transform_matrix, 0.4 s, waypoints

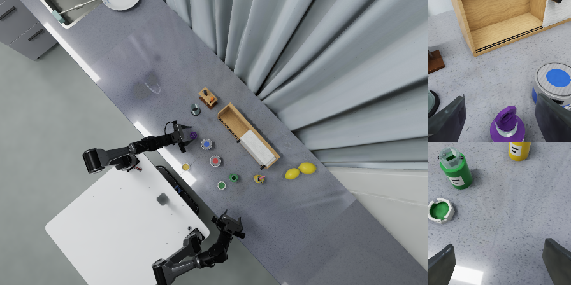R 261 -298 140, 63 22 -74, 33 -95 0, 69. L 378 149 86, 81 -34 -47, -41 -91 -5, 62. Camera 358 -55 1299, 6 7 -100, 75 -66 0
right matrix: 0.703 0.327 0.632 0.261 0.244 -0.945 0.218 -0.298 0.668 0.001 -0.744 0.140; gripper: 0.069
left matrix: 0.412 -0.413 0.812 0.378 -0.240 -0.909 -0.340 0.149 0.879 -0.055 -0.474 0.086; gripper: 0.062

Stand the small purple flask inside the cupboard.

right matrix: 0.703 0.327 0.632 0.261 0.244 -0.945 0.217 -0.298 0.668 0.002 -0.744 0.140; gripper: 0.070
left matrix: 0.420 -0.424 0.803 0.354 -0.200 -0.906 -0.374 0.159 0.885 -0.004 -0.465 0.060; gripper: 0.066
